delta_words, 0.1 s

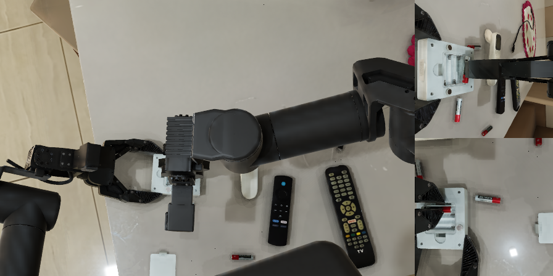R -49 1025 158, 0 100 0, -100 0 5, 9. L -93 1060 160, 90 42 -5, -5 0 -100, 82. Camera 1074, 0 98 22, 100 0 0

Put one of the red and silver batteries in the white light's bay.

R right 1 down 6 tipaway 0 close 9 L tipaway 0 close 41
